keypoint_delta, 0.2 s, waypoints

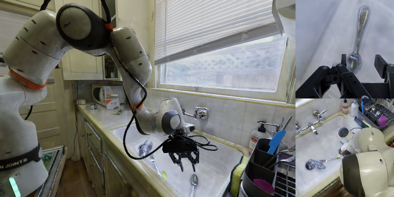R 192 429 485, 29 95 -10, -89 31 34, 47. Camera 566, 0 18 98, 100 0 0

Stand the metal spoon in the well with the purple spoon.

R516539492482512513493499525
